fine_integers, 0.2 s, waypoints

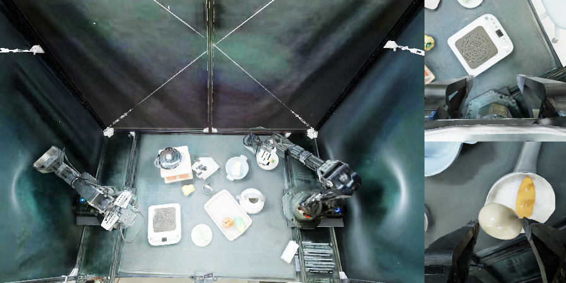R 230 -288 96, -1 0 -100, 86 -50 -1, 54. L -85 315 225, -17 -33 -93, -89 46 0, 63. Camera -241 -15 1249, 44 0 -90, 1 -100 0
22954,-28837,9613,-27184,-15627,99,5360,-8477,31522,22493,14557,-24009,2801,6300

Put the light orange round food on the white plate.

23475,-29874,8075,-27227,-15474,223,4968,-8471,31545,22483,14553,-24013,2801,6300
